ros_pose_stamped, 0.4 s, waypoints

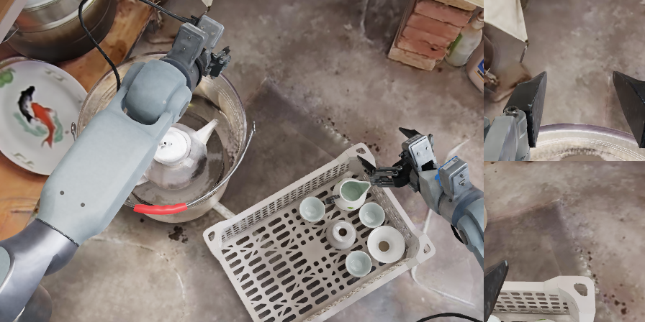R 427 -333 239, 79 22 -57, 26 -97 -1, 101. L 684 -88 337, 53 -46 -71, -74 -67 -12, 47. Camera 122 52 1444, 28 -10 -95, -32 -95 0
right_pose: {position: {x: 0.4272, y: -0.3326, z: 0.2391}, orientation: {x: -0.879, y: -0.114, z: -0.459, w: 0.063}}
right_gripper: {position: 0.1014}
left_pose: {position: {x: 0.6839, y: -0.0885, z: 0.3369}, orientation: {x: 0.836, y: -0.395, z: 0.367, w: 0.101}}
left_gripper: {position: 0.0471}

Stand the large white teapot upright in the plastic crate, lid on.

left_pose: {position: {x: 0.6435, y: -0.0060, z: 0.3117}, orientation: {x: 0.803, y: -0.555, z: 0.203, w: 0.079}}
left_gripper: {position: 0.0454}
